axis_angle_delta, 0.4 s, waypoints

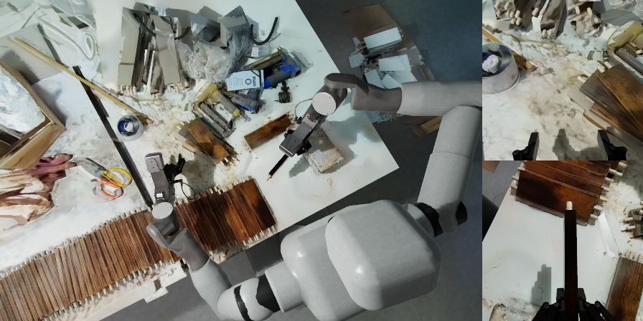R 309 -44 150, -25 41 -88, 90 43 -6, 14. L 460 334 93, 75 -23 -61, -27 -96 4, 70. Camera 179 185 1209, 16 -7 -99, -41 -91 0

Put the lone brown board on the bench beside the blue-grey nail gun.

right position: 5.5 -6.0 2.8; rotation: 0.00 0.13 -0.99 26.5; gripper: 0.0
